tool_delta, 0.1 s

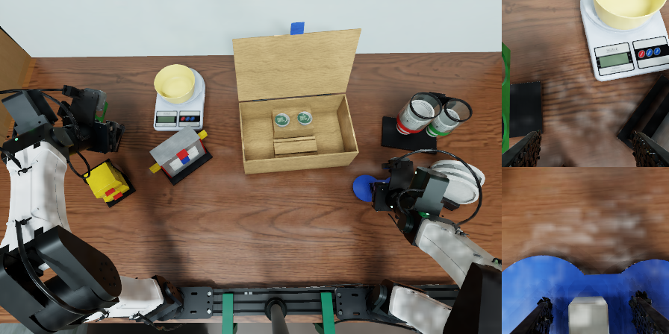R 334 771 227, -1 80 61, 100 1 0, 44. L -357 619 336, 14 76 63, 98 0 -22, 54. Camera 799, -3 94 35, 100 3 0

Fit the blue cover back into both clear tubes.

R502499501500500499501 L514574520498500502501
